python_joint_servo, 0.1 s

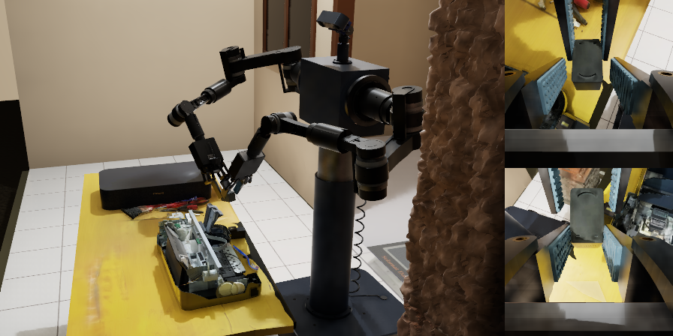R joints -13 65 -61 123 71 -83, 426 -42 126, -22 60 -77, 94 33 0, 30. L joints 8 57 -106 -81 53 -3, 412 -7 140, 19 -54 -82, -94 -34 0, 45. Camera 950 1675 873, -32 -88 -34, -94 35 0
right.servo_j([-0.221, 1.136, -1.069, 2.144, 1.242, -1.452])
right.gripper.move(0.030)
left.servo_j([0.131, 0.989, -1.855, -1.412, 0.927, -0.061])
left.gripper.move(0.045)

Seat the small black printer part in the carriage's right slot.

right.gripper.move(0.026)
left.servo_j([0.131, 0.990, -1.855, -1.409, 0.927, -0.062])
left.gripper.move(0.040)
